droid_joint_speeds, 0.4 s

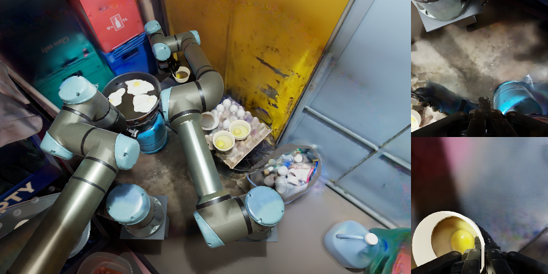R joints 110 -12 22 -97 -101 18, 801 175 217, -1 -19 -98, -5 98 -19, 6. L joints 72 -138 141 -102 -96 1, 237 242 488, 11 -13 -99, 31 95 -9, 0. Camera -165 -46 1232, 48 3 -88, 2 -100 -2

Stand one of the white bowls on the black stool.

[0.00, 0.01, 0.00, -0.01, 0.00, 0.00, 1.00, -0.04, 0.03, 0.03, -0.07, 0.00, 0.21, 1.00]
